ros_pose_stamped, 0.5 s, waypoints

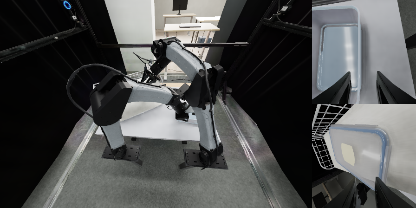R 338 123 249, -17 69 -70, 15 -69 -71, 28. L 207 -146 88, 0 -55 -84, -99 9 -6, 39. Camera -90 7 570, 63 7 -77, 8 -100 -3
right_pose: {position: {x: 0.3377, y: 0.1230, z: 0.2485}, orientation: {x: -0.917, y: -0.101, z: 0.050, w: 0.382}}
right_gripper: {position: 0.0285}
left_pose: {position: {x: 0.2065, y: -0.1463, z: 0.0879}, orientation: {x: 0.639, y: -0.713, z: 0.215, w: 0.190}}
left_gripper: {position: 0.0387}

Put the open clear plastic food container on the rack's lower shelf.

right_pose: {position: {x: 0.3378, y: 0.1231, z: 0.2487}, orientation: {x: -0.917, y: -0.101, z: 0.050, w: 0.382}}
right_gripper: {position: 0.0295}
left_pose: {position: {x: 0.2116, y: -0.1505, z: 0.0876}, orientation: {x: 0.637, y: -0.716, z: 0.219, w: 0.184}}
left_gripper: {position: 0.0395}
